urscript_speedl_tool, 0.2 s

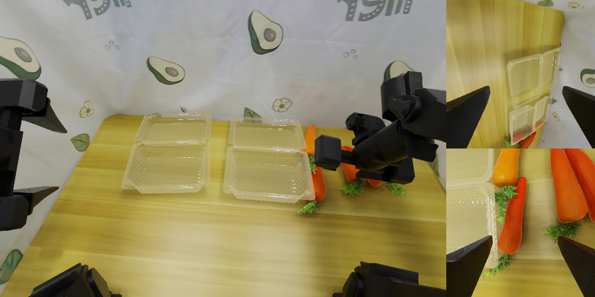R 263 437 303, -12 95 30, 98 16 -14, 78. L -262 293 227, 11 85 51, 4 -52 86, 86. Camera 530, 0 76 64, 100 0 0

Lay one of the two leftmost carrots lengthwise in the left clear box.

speedl(in_tool([-0.008, -0.014, 0.001, 0.06, 0.00, 0.02]), a=5) # right
rq_move(24) # right
speedl(in_tool([0.000, 0.000, 0.000, 0.00, 0.00, 0.00]), a=5) # left
rq_move(0) # left
